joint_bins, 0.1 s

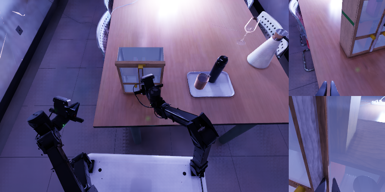R joints 38 104 62 34 18 2, 460 -8 192, 92 35 -17, 36 -93 -1, 5. L joints 37 40 56 -46 51 26, 238 308 294, 89 -29 -34, -32 -95 -1, 4. Camera -100 -38 962, 51 3 -86, 3 -100 -2

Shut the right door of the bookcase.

129 124 125 127 130 127 14 128 128 128 128 128 128 12
